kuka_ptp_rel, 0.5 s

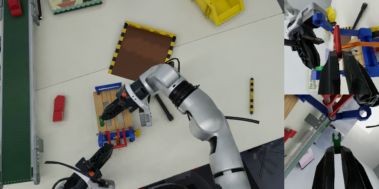R joints -91 -24 64 58 -101 -58 -70, 315 56 170, -21 90 -37, -61 18 78, 8. L joints 1 48 3 -26 24 -39 -31, 239 68 140, 52 -84 -16, -23 4 -97, 7. Camera 78 37 947, 32 -11 -94, -33 -94 0

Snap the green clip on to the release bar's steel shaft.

R: PTP_REL {A1 1.52, A2 -1.83, A3 1.78, A4 -5.60, A5 4.95, A6 2.50, A7 4.73}
R: GRIP(0.0)
L: GRIP(0.0)
